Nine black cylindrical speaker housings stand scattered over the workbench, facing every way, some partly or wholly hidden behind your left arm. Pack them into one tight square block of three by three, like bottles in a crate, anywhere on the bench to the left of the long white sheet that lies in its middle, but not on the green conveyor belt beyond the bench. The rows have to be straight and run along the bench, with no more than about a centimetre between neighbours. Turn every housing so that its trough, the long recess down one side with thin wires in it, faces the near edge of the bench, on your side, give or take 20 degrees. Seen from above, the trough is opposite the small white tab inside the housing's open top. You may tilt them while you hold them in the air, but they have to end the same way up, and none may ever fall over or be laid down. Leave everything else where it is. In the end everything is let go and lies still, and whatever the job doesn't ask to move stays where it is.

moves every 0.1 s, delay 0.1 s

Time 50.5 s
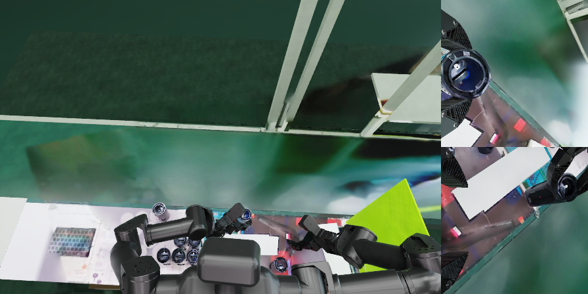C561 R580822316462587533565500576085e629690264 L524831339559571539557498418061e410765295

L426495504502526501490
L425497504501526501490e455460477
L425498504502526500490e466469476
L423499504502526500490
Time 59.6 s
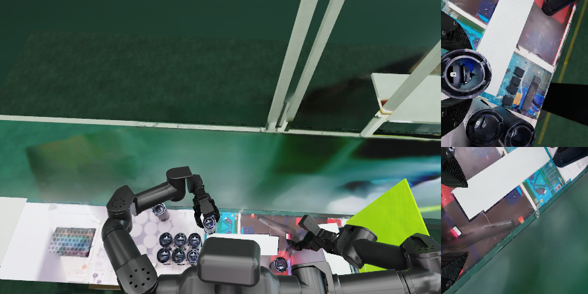C561 R580822316462587533565500576085e629690264 L481831330517586452406500467059e409744314

L438501517501521500500
L448505505500518501500e507503502
L459508499501514501500
L476507496500509500500
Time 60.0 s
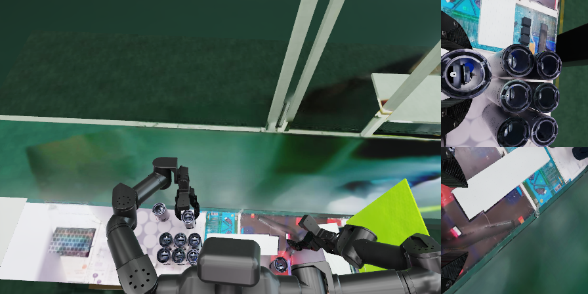C561 R580822316462587533565500576085e629690264 L457832335501587450400500497059e413744316

L486504497500505500500
L494502499
hold
hold
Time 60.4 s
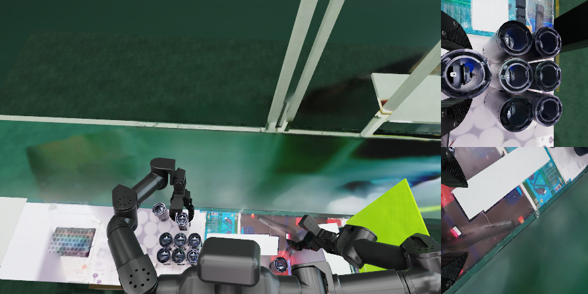C561 R580822316462587533565500576085e629690264 L452834334498587450400499504059e413745315

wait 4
L500501497
L499504494
L498511489
L497516486
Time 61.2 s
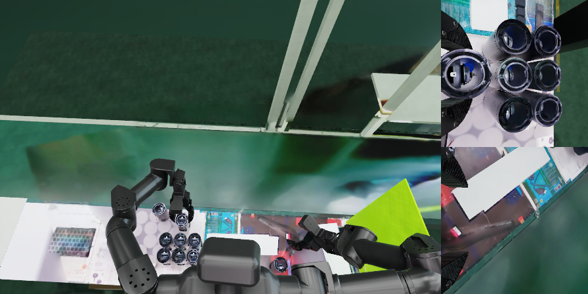C561 R580822316462587533565500576085e629690264 L452836332498587451400500504059e412745315

L498519489
L500519495
L501513498
L500508499
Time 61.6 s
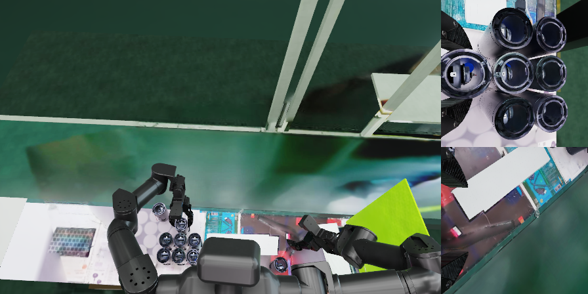C561 R580822316462587533565500576085e629690264 L451843329498587450400500504059e413748313

L500504500
hold
hold
hold
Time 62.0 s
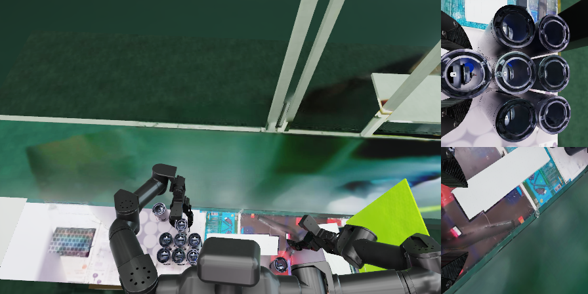C561 R580822316462587533565500576085e629690264 L451844329498587450400500503059e414749313

L501500500500500500528
L501500500500500500528
L500500500500500500522
L500499500500500500509
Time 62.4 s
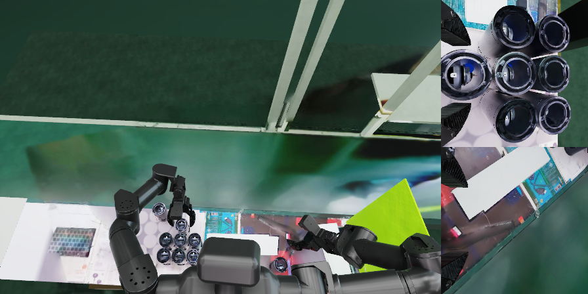C561 R580822316462587533565500576085e629690264 L451844329498587450400500503081e414749313

L500493499
L500487500
L498474502
L498463502
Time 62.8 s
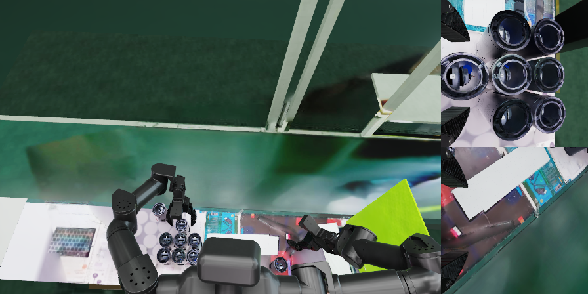C561 R580822316462587533565500576085e629690264 L451840329498587450400500503086e411747312

L480463514510504499500
L464468525518508499500
L451481535524510498500
L448494539528512496500
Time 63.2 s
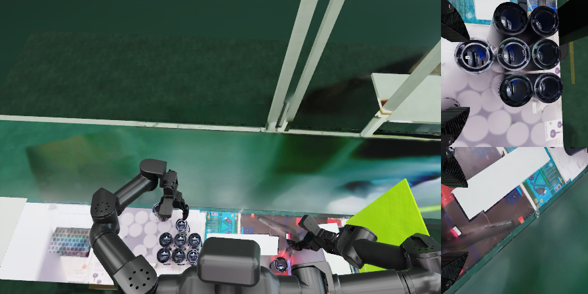C561 R580822316462587533565500576085e629690264 L441828336496594466401500511086e398738308

L455504530523509496500
L468509522516507496500
L482510512510505497500
L488506506506502499500
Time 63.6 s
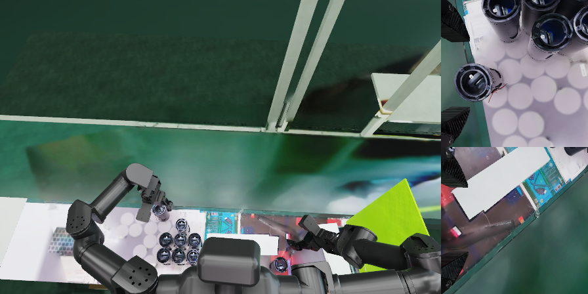C561 R580822316462587533565500576085e629690264 L424830349499600496403500524086e387736298

L496504502
hold
hold
hold
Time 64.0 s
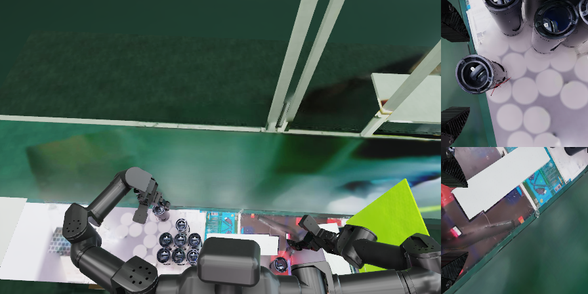C561 R580822316462587533565500576085e629690264 L422831350500600500403500526086e385736296

L500508500
L500516500
L500526499
L500533498
L500527496
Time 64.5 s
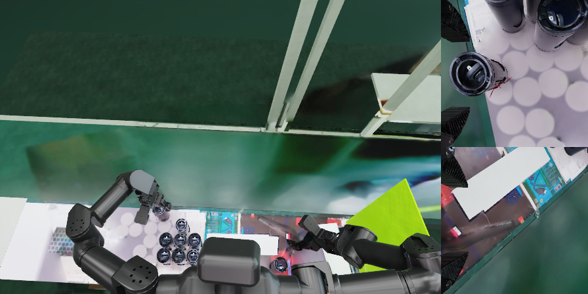C561 R580822316462587533565500576085e629690264 L422838350500600501403500526086e387738296

L499518497
L499508499
L500503499
hold
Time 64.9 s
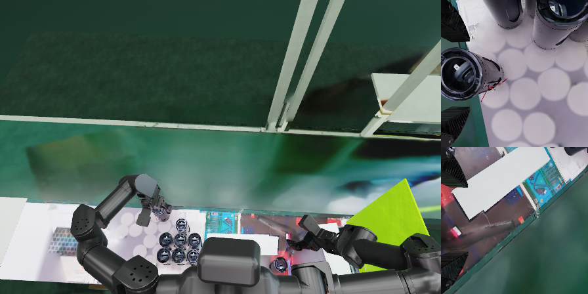C561 R580822316462587533565500576085e629690264 L422844350500600500403500526086e389741297

hold
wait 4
L499500500500500500466
L499500500500500500466
L500499500500500500472
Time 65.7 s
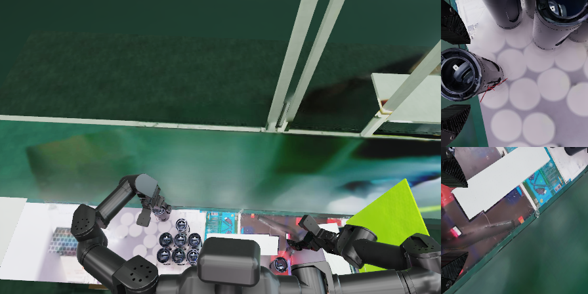C561 R580822316462587533565500576085e629690264 L422845350500600500403500526073e389741297

L500499500500500500488
L500493500500500500492
L500486500500500500492
L501472498500492500492
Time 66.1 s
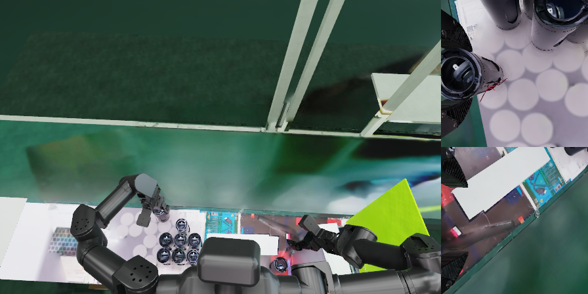C561 R580822316462587533565500576085e629690264 L422843349500600499403500525061e388740296

L503461495501485500490
L506471488502470500490
L510485479501458500490
L511498468499457499490
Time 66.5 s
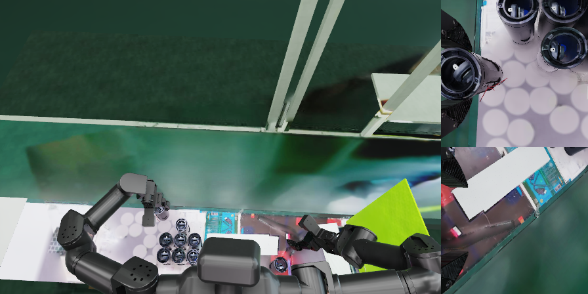C561 R580822316462587533565500576085e629690264 L424831346499600501401500490061e381736289

L512502470499459499490
L510506475499468500490
L509508480500475500490
L506507487500484499490
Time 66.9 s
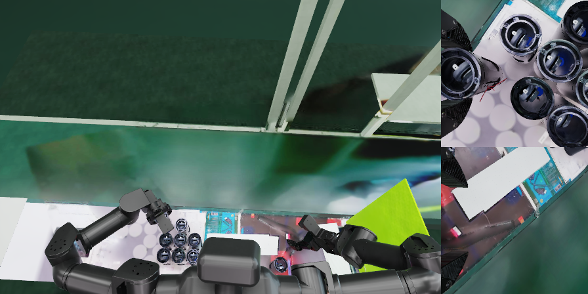C561 R580822316462587533565500576085e629690264 L427833336499600500421500438061e376734278

L505505491499491499490
L502502497500496500490
hold
hold
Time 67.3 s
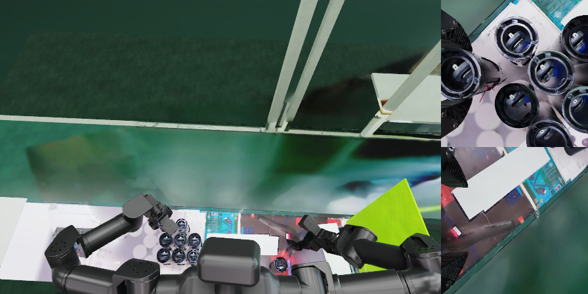C561 R580822316462587533565500576085e629690264 L429835333500600500430500429061e375735276

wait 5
L503501499
L506504497
L510511494
L511518492
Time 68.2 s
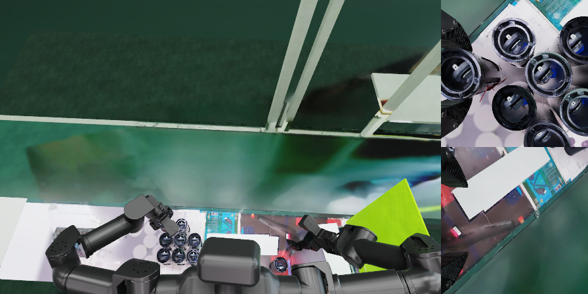C561 R580822316462587533565500576085e629690264 L430836333500600501429500429061e376736276

L508520494
L503520496
L500514498
L500509498
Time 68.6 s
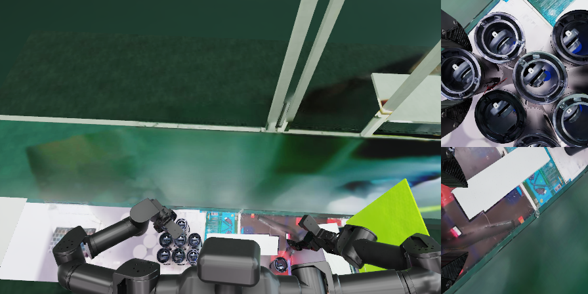C561 R580822316462587533565500576085e629690264 L433843331500600500429500429061e378740277

L500505500
L500502500
hold
hold
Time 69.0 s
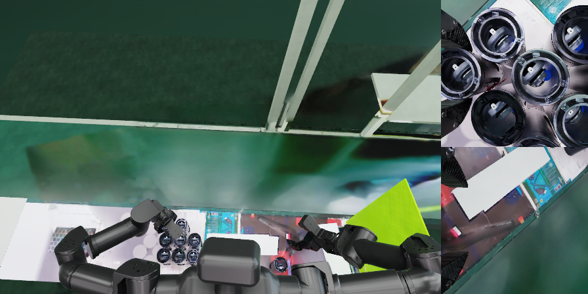C561 R580822316462587533565500576085e629690264 L433844331500600500429500429061e378741277

hold
L500501499500500500526
L500500499500500500526
L500500499500500500521
L499500499500500500509
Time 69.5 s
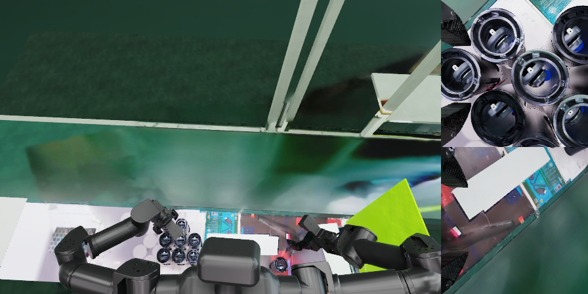C561 R580822316462587533565500576085e629690264 L433844331500600500429500429080e378741277

R498504494500507500500 L499494499
R495508489500514500500 L500487499
R487510475499527501500 L500473501
R483510467499537502500 L499463502
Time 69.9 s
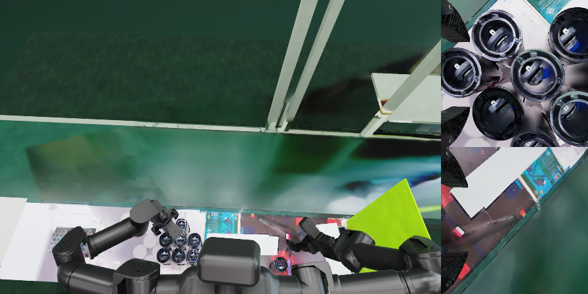C561 R580824314470586540577497563085e630693262 L433841330500600500429500429086e377738276

R477507456498542503500 L478462504498500497500
R478503455498546503500 L459466503494500494500
R476502454497546504500 L437478506493498493500
R476504455497544504500 L430489506493499492500
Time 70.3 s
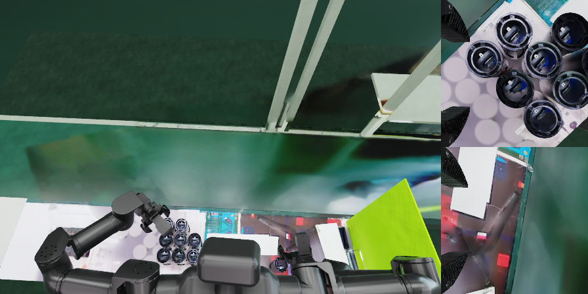C561 R575825301501585552600497504085e632710256 L423827329507599493428500430086e373728272

R478509461498537503500 L434492504493498494500
R481515466498532503500 L447490504494498494500
R488515477499522502500 L465491503496499496500
R491513484499514501500 L478494504
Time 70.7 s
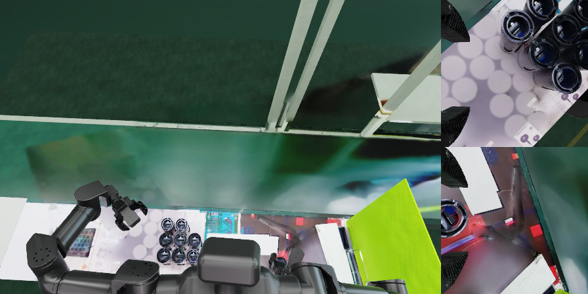C561 R568828288524586545589500454085e628738244 L400823330517597482429500430086e371724271

R497507492499507500500 L492497503
R498503497 L497498501
L500499501
hold
